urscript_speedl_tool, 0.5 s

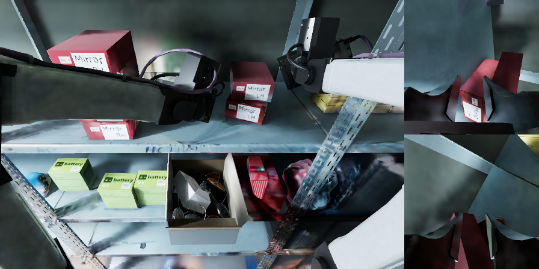R 258 222 587, 33 24 91, 44 82 -37, 39. L 19 293 506, 3 41 91, 24 -89 39, 38. Camera 338, 1 63 78, 100 -1 0

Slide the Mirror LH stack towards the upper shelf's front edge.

speedl(in_tool([-0.023, 0.054, 0.021, -0.07, -0.06, 0.30]), a=5) # right
rq_move(141) # right
speedl(in_tool([-0.011, 0.040, 0.104, -0.20, -0.10, -0.13]), a=5) # left
rq_move(142) # left
